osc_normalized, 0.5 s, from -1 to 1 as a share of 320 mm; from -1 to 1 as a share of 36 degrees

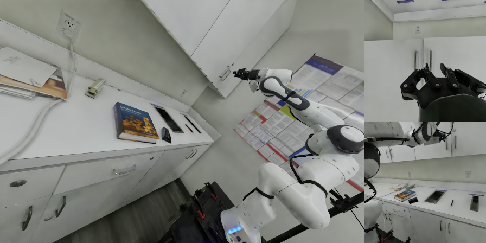R 657 -266 625, 92 -14 -38, 15 99 -1, 46. Camera 241 692 357, 46 -84 -29, -60 -53 60

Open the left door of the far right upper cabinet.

[0.156, -0.028, -0.077, 0.012, 0.002, -0.004, 0.09]
